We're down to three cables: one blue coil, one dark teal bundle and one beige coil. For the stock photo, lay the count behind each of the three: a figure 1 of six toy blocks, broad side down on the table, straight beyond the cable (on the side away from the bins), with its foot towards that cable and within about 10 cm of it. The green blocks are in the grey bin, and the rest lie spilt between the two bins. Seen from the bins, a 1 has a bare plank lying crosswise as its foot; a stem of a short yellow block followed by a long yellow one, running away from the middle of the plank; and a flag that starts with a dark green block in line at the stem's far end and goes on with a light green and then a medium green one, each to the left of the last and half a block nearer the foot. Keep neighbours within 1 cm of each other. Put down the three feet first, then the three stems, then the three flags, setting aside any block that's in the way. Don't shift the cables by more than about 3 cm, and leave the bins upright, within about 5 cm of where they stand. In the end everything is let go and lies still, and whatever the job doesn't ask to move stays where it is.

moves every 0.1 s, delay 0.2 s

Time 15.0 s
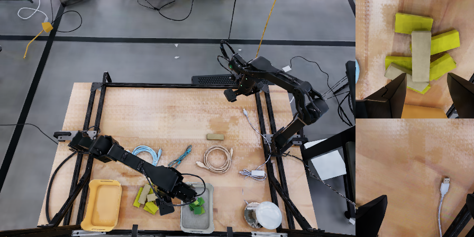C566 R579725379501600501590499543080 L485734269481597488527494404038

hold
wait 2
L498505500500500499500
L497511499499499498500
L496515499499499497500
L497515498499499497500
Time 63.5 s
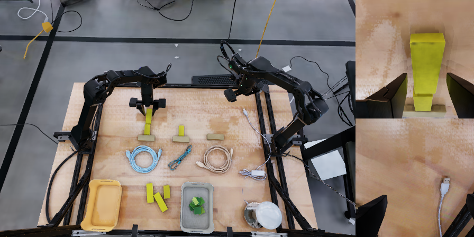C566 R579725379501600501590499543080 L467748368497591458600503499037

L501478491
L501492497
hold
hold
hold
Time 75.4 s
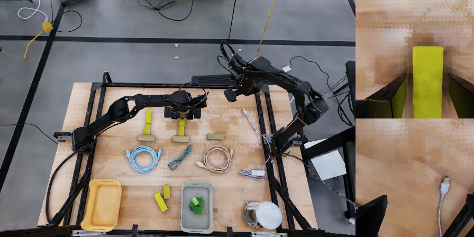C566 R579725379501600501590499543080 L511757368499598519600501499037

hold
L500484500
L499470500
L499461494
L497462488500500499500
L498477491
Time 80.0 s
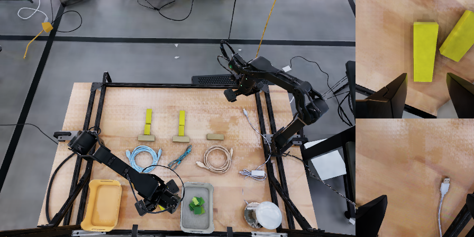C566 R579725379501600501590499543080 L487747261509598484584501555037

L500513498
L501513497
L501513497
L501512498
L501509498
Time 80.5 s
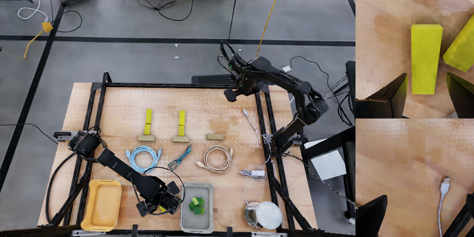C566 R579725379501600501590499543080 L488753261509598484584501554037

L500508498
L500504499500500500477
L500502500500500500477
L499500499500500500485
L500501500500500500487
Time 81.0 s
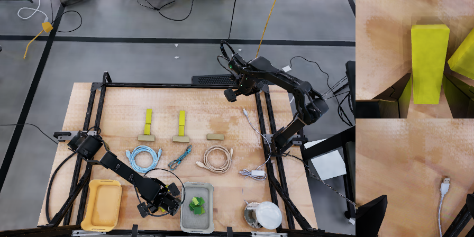C566 R579725379501600501590499543080 L488756260509598484584501554027

L500501500500500500487
L500500500500500500487
L499480500
L500460499
L505448511
L510449522
L513449528
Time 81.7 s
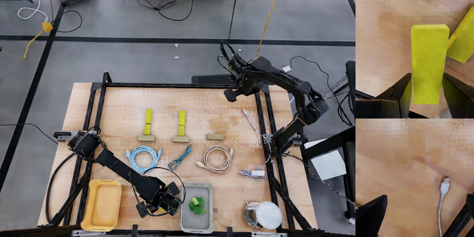C566 R579725379501600501590499543080 L489744261509598484584501554027

L512449527
L507469516
L502489505
hold
hold
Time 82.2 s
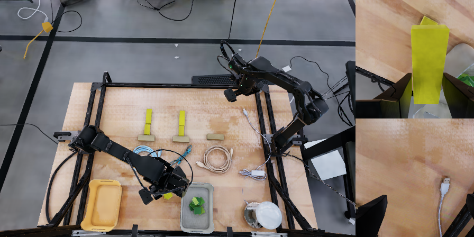C566 R579725379501600501590499543080 L494726271509598484584501554027

hold
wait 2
L504502503
L515505514500502498490
L530509529500503497490
L542514545501504495490
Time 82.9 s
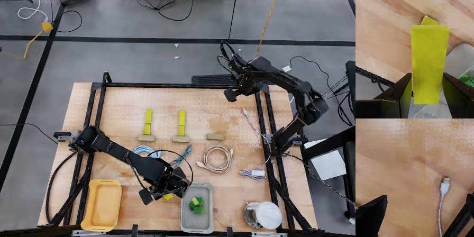C566 R579725379501600501590499543080 L495727272510598483584501554027

L548518560502504494490
L549521572502505494490
L547522583503506493490
L541523589504506493490
L533523591505505493490
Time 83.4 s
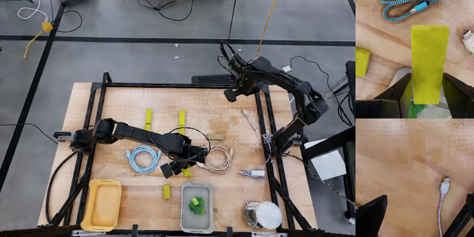C566 R579725379501600501590499543080 L518737303518597484588492547027

L523522586504505494490
L515519576504504494490
L508515558504503496490
L504510535502502498490
L501504513
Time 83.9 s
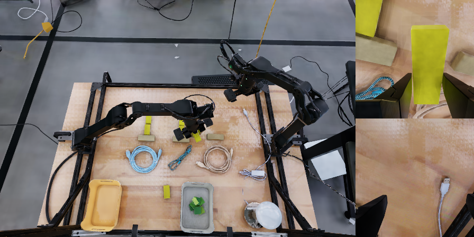C566 R579725379501600501590499543080 L529748345527596488590480539027

L500500502
hold
hold
hold
hold
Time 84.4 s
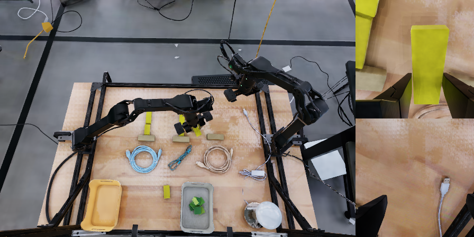C566 R579725379501600501590499543080 L529749346527596488590479538027

L501505500
L501512500501501501490
L501515500
L500516499
L500511499
L500509500
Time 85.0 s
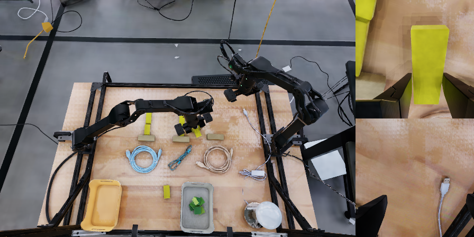C566 R579725379501600501590499543080 L530753346527596488590480537027

L500507500
L500506500
L500505500
L500502500501500501514
L499502500500501501510
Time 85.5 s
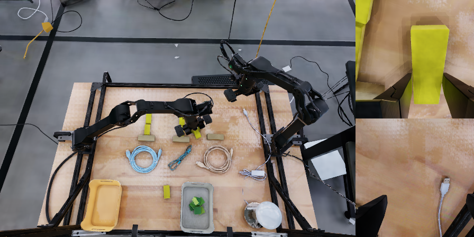C566 R579725379501600501590499543080 L530756346527596488590480537028

L500501500500501501507
hold
hold
hold
L500481500500500499500
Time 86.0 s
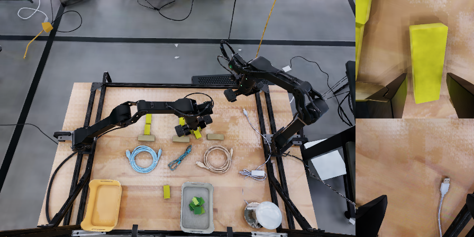C566 R579725379501600501590499543080 L530756346526596488591480537037

L498462500500500498500
L488449498500500499500
L477447496
L482470496
L494490499
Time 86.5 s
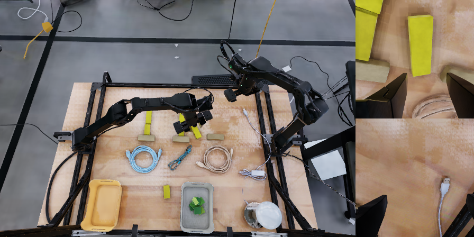C566 R579725379501600501590499543080 L525738345526596489591479537037

hold
hold
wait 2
L498499496501502501500
L495496481502508501500
L489492462504517502500
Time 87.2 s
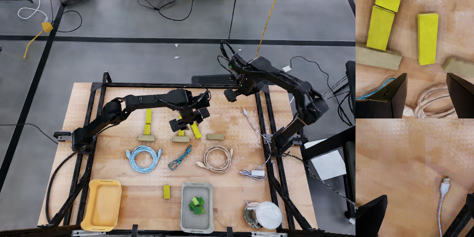C566 R579725379501600501590499543080 L523736344525596488592480535037

L480489443505525502500
L468487430506532502500
L456487423507538502500
L445488422508543502500
L433489424509547502500
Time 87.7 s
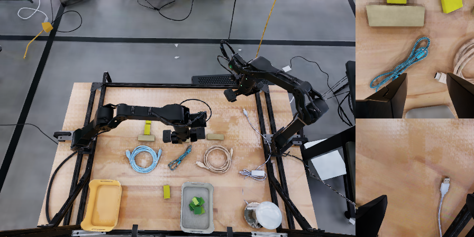C566 R579725379501600501590499543080 L511731316517598486598482491037

L422491430509549503500
L415495441509550502500
L413498455508550502500
L414501469507549502500
L419503481507546501500
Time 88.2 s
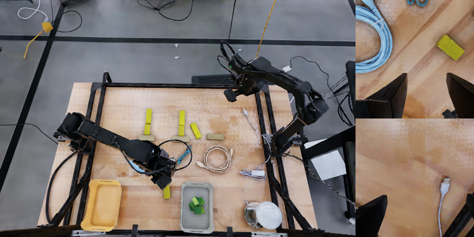C566 R579725379501600501590499543080 L468726283503600492550491414037

L427506491506542501500
L438507499506536501500
L450507504505530501500
L464506505503523500500
L479504504502514500500
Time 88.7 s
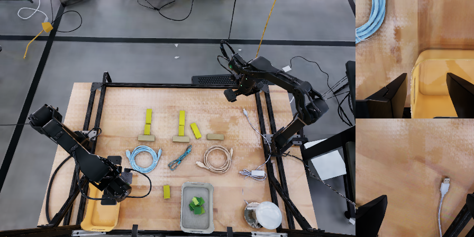C566 R579725379501600501590499543080 L437728280498600500491500400037

L492502502501505500500
hold
hold
hold
hold
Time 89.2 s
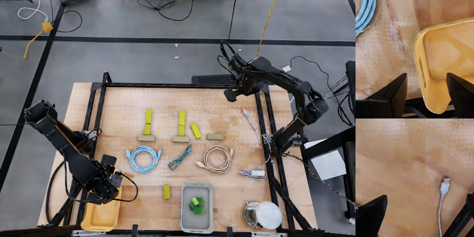C566 R579725379501600501590499543080 L432729281498600501480501402037

hold
R498500500500499501500
R493500499500495501500
R486499498500490502500
R478498497499485503500
R471497496499480505500
R464497494499476506500
R458497490499472506500
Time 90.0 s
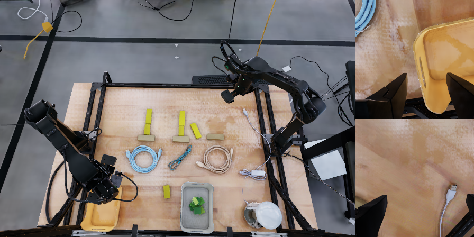C566 R571724378496600500580503560080 L432729281498600501480501402037

R453496486499469507500
R450497482499465508500
R447497477499463509500
R445497471499461510500
R444497465500460511500
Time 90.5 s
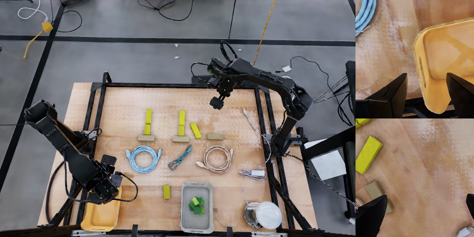C566 R548723371485599493535512593080 L432729281498600501480501402037

R444498459500458511500
R446498454500457512500
R448498449500457513500
R452500444500458513500
R457499440500459514500
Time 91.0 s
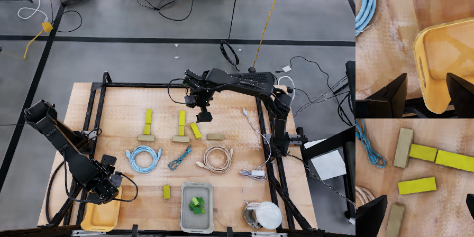C566 R520723351476594477462513592080 L432729281498600501480501402037

R462500438499460514500
R467500437499461515500
R473500438499463515500
R478501440498466514500
R483500442498469513500
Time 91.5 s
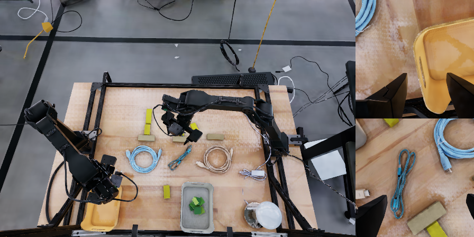C566 R500723317476587457409495540080 L432729281498600501480501402037

R488501446498472512500
R492501451498475512500
R494501459498479510500
R496501468499483508500
R498501477499488506500
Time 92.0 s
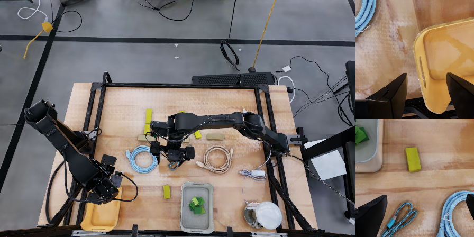C566 R494724293482581444403477498080 L432729281498600501480501402037

R500501486499493503500
R500500494
hold
hold
hold
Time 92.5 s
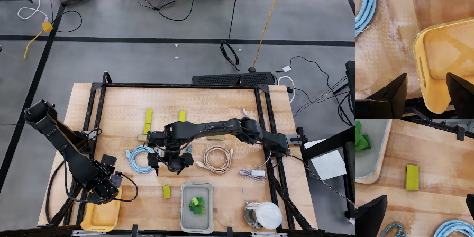C566 R494724288483580442404473490080 L432729281498600501480501402037

hold
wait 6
R499505498499500500460
R499512496499500499460
R500515494498500498471
R500515493498500497491
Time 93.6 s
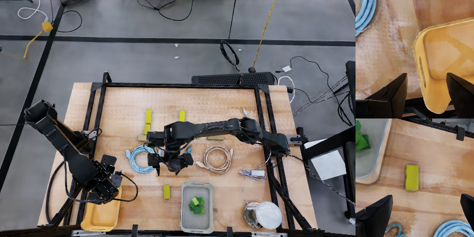C566 R494727287484579441404474490045 L432729281498600501480501402037

R500514494
R500512495498500499500
R500513494498500498500
R499513494
R499515494498500498500
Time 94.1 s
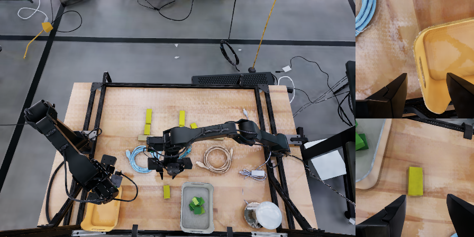C566 R494734285486578439403476491040 L432729281498600501480501402037

R500514494498500498500
R500514495498500498500
R500513495498500498500
R500513494
R500514494498500498500
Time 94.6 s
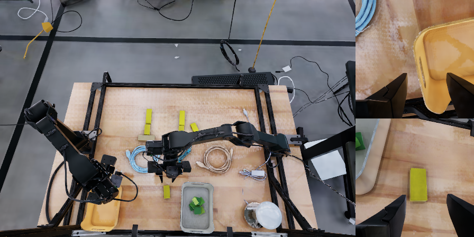C566 R493741282489576436403479492040 L432729281498600501480501402037

R499514494498500497500
R499514494498500497500
R499513494
R500513494498499499500
R500511493
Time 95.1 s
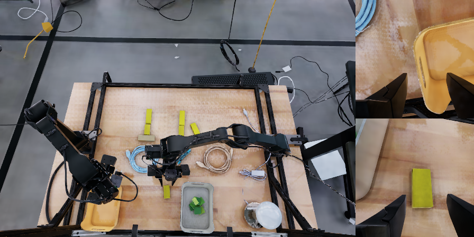C566 R493747279491575434402482493040 L432729281498600501480501402037

R500511491
R499510491
R500510491
R500508494
R499505495
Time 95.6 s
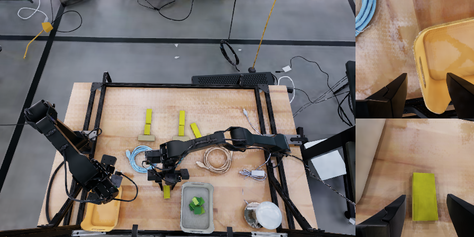C566 R493752275492574433402482492040 L432729281498600501480501402037

R500503498500501499474
R500501499500500500474
R500500500500500500484
hold
hold
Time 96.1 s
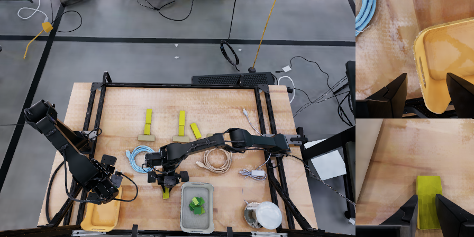C566 R493753274492574433402483493015 L432729281498600501480501402037

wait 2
R500484500
R501467500
R505457506
R510457513
R514459518
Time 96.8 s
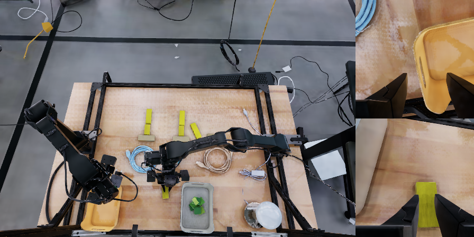C566 R494741275492574433402483493015 L432729281498600501480501402037

R515459520
R510476511
R503492504
hold
hold
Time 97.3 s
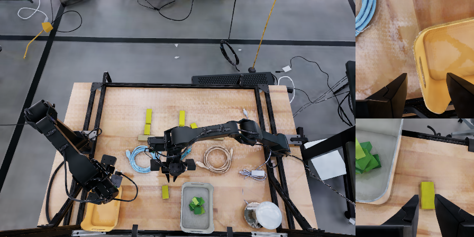C566 R498728281492574433402482493015 L432729281498600501480501402037

hold
hold
R500501500501500500526
R500500500500500500526
R500499500500500500517
hold
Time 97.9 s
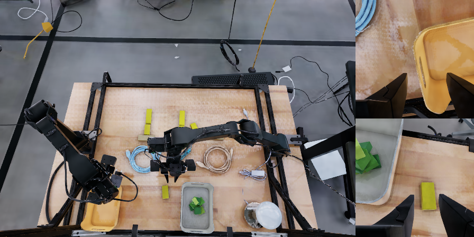C566 R498728281492574433402482492038 L432729281498600501480501402037

hold
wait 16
R491517498
R476549495500499502500
R474558493
R486535496
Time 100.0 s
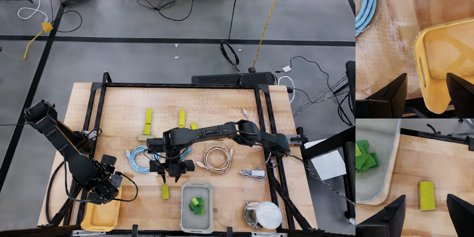C566 R494736280491574433402482492040 L432729281498600501480501402037

R496507498
R500498500
hold
hold
hold
